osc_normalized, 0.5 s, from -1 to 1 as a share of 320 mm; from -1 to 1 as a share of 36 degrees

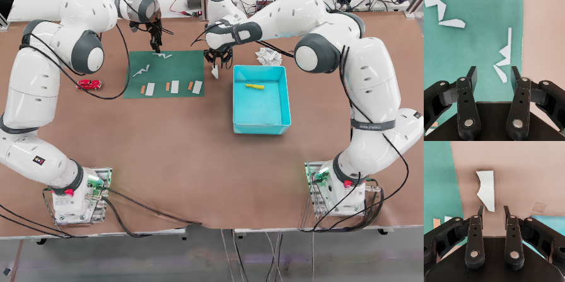R 564 -62 69, -4 0 -100, -2 -100 0, 31. L 688 232 79, 0 2 -100, 99 -11 0, 49. Camera -305 -22 1028, 43 0 -90, -3 -100 -2

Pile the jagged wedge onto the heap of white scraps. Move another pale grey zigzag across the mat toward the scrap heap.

[0.000, 0.001, 0.000, 0.003, -0.003, -0.008, 0.29, 0.000, 0.000, 0.000, 0.000, 0.000, 0.000, -0.10]
